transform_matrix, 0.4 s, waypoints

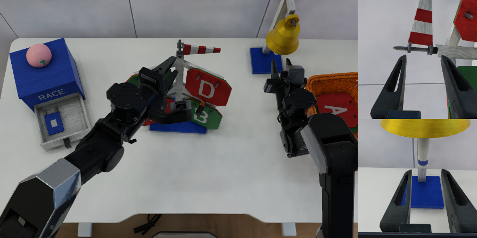R 558 -269 134, 100 2 -8, 2 -100 0, 36. L 441 35 321, 82 -55 -16, -24 -7 -97, 43. Camera 39 25 1035, 36 0 -93, -1 -100 0
right matrix: 0.079 0.018 0.997 0.558 0.005 -1.000 0.018 -0.269 0.997 0.004 -0.079 0.134; gripper: 0.036
left matrix: -0.524 -0.235 0.818 0.441 -0.831 -0.067 -0.552 0.035 0.184 -0.970 -0.161 0.321; gripper: 0.043

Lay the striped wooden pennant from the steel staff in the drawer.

right matrix: 0.067 0.019 0.998 0.558 0.004 -1.000 0.019 -0.267 0.998 0.002 -0.067 0.137
left matrix: -0.563 -0.179 0.807 0.447 -0.820 -0.004 -0.573 0.007 0.106 -0.984 -0.145 0.318; gripper: 0.044
